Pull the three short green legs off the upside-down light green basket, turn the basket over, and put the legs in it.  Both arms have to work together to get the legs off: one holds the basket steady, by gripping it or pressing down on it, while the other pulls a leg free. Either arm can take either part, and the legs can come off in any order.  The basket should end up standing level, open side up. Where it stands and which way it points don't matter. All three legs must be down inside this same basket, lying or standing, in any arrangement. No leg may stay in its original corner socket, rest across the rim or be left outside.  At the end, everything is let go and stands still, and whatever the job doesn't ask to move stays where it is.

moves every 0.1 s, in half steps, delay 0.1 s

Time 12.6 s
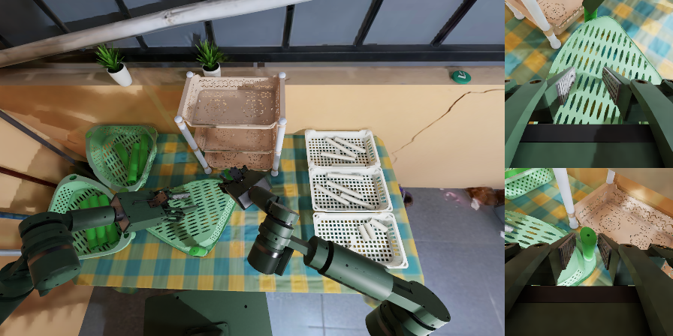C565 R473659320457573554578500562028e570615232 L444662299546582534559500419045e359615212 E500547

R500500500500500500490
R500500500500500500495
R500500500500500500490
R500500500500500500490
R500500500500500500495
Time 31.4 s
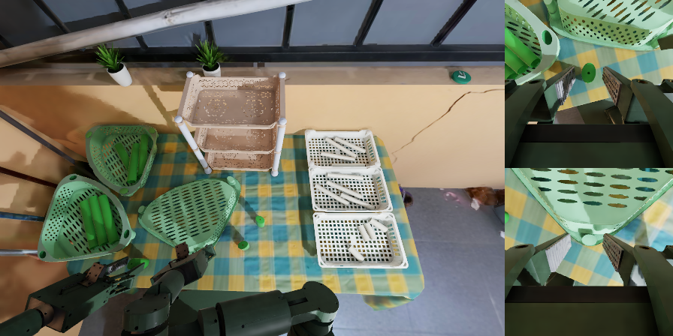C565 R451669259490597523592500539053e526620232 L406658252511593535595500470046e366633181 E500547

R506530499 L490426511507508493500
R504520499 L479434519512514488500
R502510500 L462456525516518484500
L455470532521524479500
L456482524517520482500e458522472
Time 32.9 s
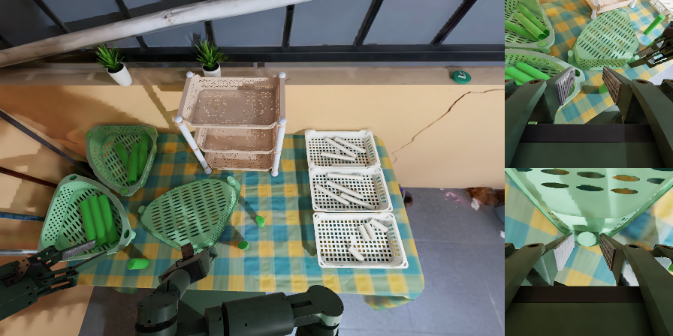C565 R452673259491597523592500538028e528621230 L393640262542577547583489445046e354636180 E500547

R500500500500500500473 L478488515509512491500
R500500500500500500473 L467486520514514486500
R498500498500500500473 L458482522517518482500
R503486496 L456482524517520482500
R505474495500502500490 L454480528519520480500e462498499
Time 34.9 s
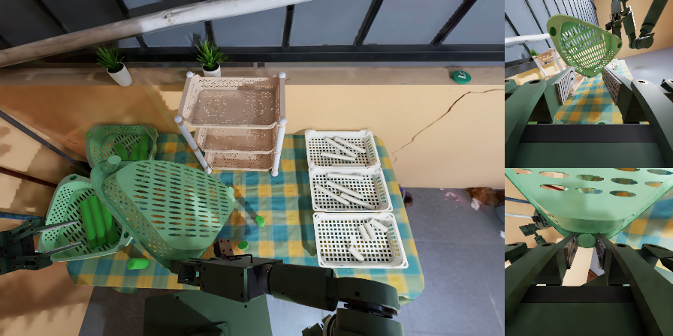C565 R457614251416554506555583508028e532633211 L394621268597503525523534409046e340635181 E500547

R501432494484508554490 L565494473523510493500
R501432494482508552490e461516418 L562494477523508495500
R501432494482506552490e451508420 L560494478523508495500
R499434496484506552490 L551496479519508495500
R501440496485506548490 L543496482515506496500
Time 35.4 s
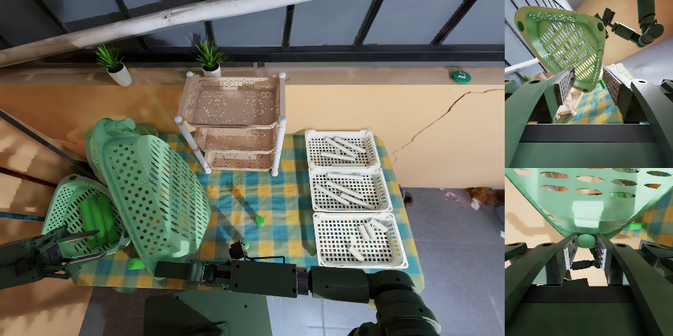C565 R458595250400506508506599492028e524637191 L410620261598493517518552417046e349636178 E500547

R501452494486504538490 L532496486512504498500
R501462496490504531490 L526498490510504499500
R500474498495502521490 L517500494506502499500
R500484498496502512490e505500477 L511498495504502499500
R500492500e514504486 L507500497
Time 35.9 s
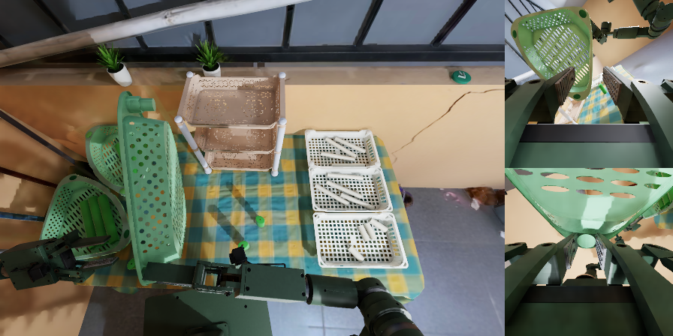C565 R458585249403481512479596483028e516636179 L416619259599491513516559421046e353636178 E500547

hold
hold
hold
L514496502
L530494504
L562490507
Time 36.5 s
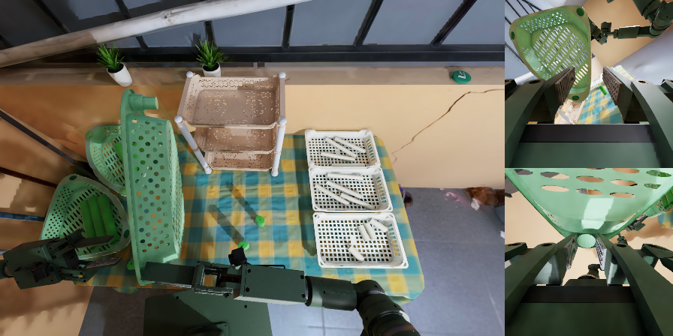C565 R458585249403481512479596483028e517636177 L420619259599491513516560421046e356635178 E500547

L587486511
L588486509502500500500
L578488507
L566490505
L556494506e508498503
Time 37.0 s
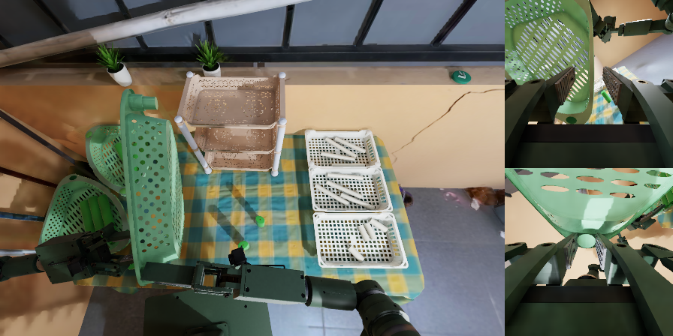C565 R458585249403481512479596483028e517636177 L442616262599491513516561422046e366633178 E500547

L540496504e492502503
L526500500
L512500500
hold
hold
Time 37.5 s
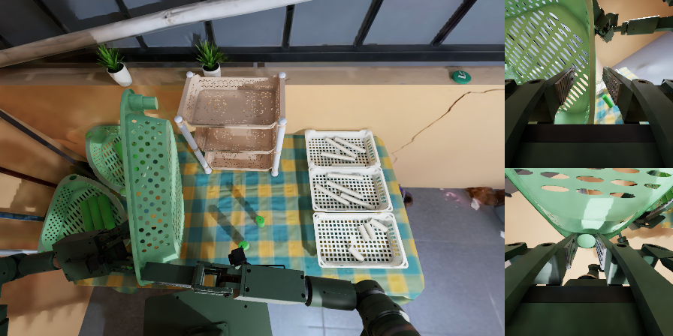C565 R458585249403481512479596483028e517636177 L448615263599491513516561422046e367633178 E500547

hold
L500500500500502500460
L500500500500502500460
L500500502500500500466
L500500500500500500486
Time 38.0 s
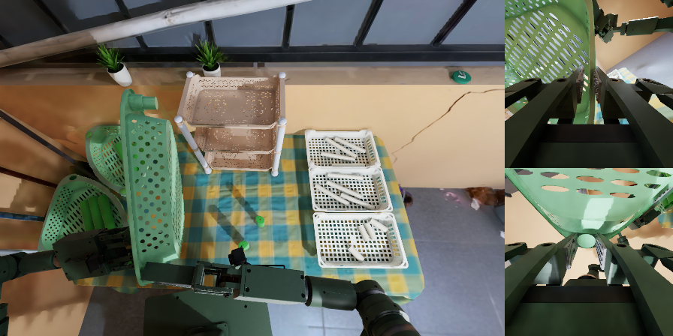C565 R458585249403481512479596484028e517636177 L448615263599491512515561422003e367632179 E500547

hold
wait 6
R500500500500500500527
R500500500500500500527
R500500500500500500525
R500500500500500500508
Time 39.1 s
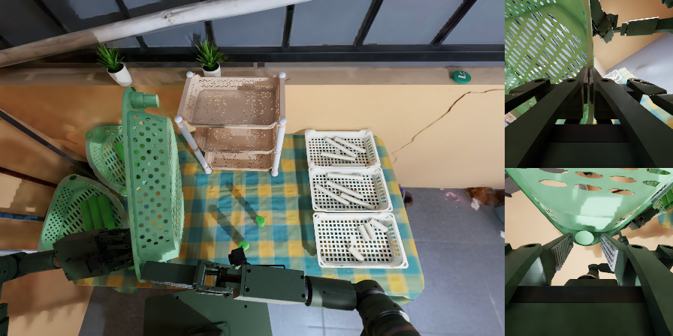C565 R458585249403481512479596483053e518636177 L448615263599491512515560421002e367633179 E500547

hold
hold
hold
R512502498
R527504496
R555512494
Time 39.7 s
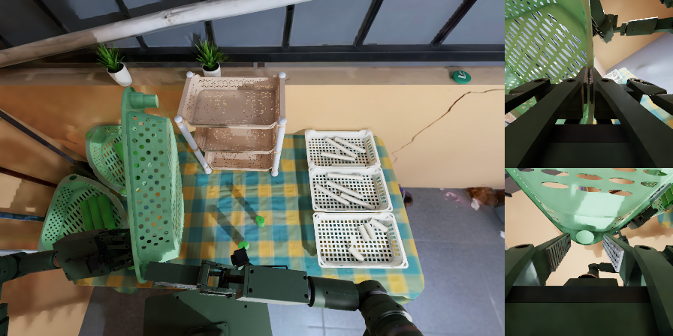C565 R461585249403480511479596483053e521637178 L448615263599491512515560422002e366633179 E500547

R582518492 Le480508499
R596526494503500494500 L496506501501500508498e469508506
R602532495506498489500 L490514503500502516498
R580546504510496473500 L479526507497504534498
R555556510514494458500 L470536510497504548498
